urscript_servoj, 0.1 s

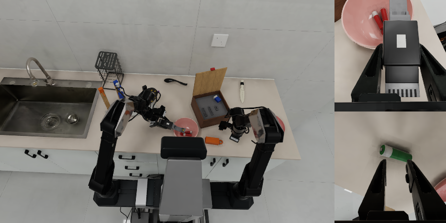R joints 3 118 -49 16 -16 -57, 302 -365 42, 14 -25 -96, 84 -49 24, 23. L joints -25 128 -84 31 -53 80, 319 50 138, -21 -79 -58, -94 32 -10, 37. Camera -172 47 1051, 53 0 -85, 2 -100 2
servoj([0.0575, 2.0636, -0.8628, 0.2725, -0.2757, -0.9921]) # right
rq_move(199) # right
servoj([-0.4360, 2.2318, -1.4709, 0.5417, -0.9337, 1.4008]) # left
rq_move(164) # left

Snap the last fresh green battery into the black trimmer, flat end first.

servoj([0.0664, 2.0661, -0.8631, 0.2754, -0.2910, -1.3513]) # right
rq_move(255) # left
